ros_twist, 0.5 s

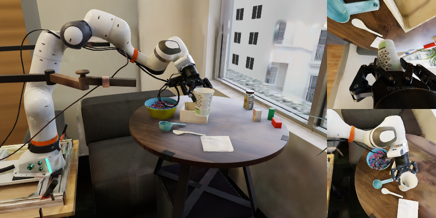R 701 -146 150, 20 -74 -64, 96 26 1, 79. Camera 272 -1163 548, 22 90 -38, 97 -24 0

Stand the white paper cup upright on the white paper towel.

twist: {linear: {x: 0.028, y: -0.213, z: -0.074}, angular: {x: 0.01, y: 0.00, z: -0.36}}
gripper: {position: 0.079}
